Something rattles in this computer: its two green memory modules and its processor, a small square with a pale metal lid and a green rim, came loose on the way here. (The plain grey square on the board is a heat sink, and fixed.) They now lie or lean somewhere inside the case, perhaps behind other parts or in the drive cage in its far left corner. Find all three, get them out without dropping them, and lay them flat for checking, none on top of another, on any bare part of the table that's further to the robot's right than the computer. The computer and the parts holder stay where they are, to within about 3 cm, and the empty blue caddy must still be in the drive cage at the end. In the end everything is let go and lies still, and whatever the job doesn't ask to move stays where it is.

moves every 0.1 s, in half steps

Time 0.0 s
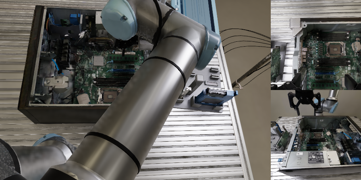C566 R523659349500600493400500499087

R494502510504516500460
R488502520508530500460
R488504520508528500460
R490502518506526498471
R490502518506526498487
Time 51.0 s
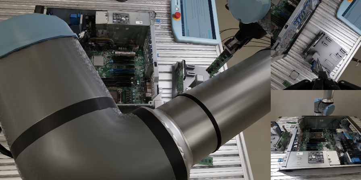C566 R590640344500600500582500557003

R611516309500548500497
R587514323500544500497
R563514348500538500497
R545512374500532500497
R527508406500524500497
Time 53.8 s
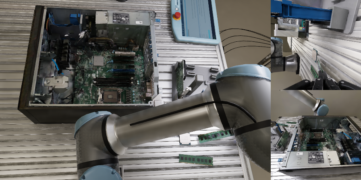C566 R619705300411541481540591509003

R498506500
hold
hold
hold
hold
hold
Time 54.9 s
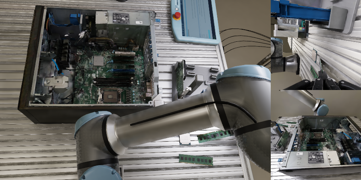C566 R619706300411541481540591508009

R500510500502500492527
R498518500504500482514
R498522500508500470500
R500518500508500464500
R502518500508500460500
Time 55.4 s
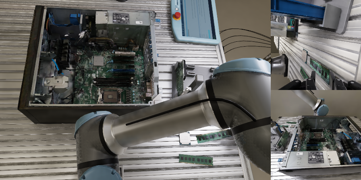C566 R618711300420557483556582512030

R500516500508500462500
R500512500508500462500
R500510500508500464500
R506506502506500468500
R512504504506500472500
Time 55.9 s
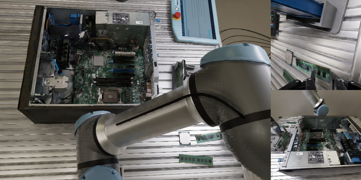C566 R619714300437576487575565515030

R520498506504498480500
R522496506504498484500
R524484506502500492500
R524474504
R522444504
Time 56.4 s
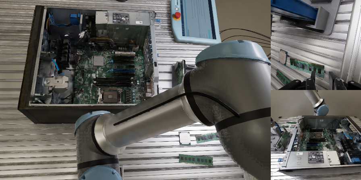C566 R624712301445583488581556517030

R520422504
R516392504
R514380504
R510382502
R506392502
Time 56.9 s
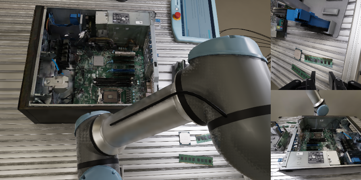C566 R627689302445583488581556517030

R502434500
R502468500
hold
hold
hold
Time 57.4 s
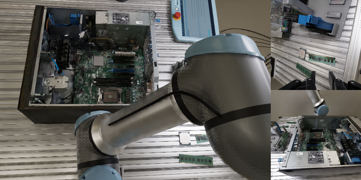C566 R627683302445583488581556517030

hold
hold
hold
hold
hold
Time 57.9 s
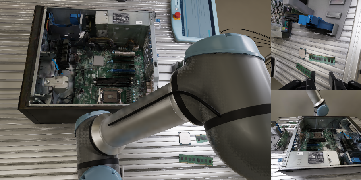C566 R627683302445583488581556517030

hold
hold
hold
hold
hold
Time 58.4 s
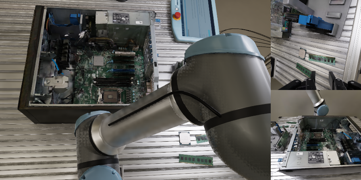C566 R627683302445583488581556517030

done
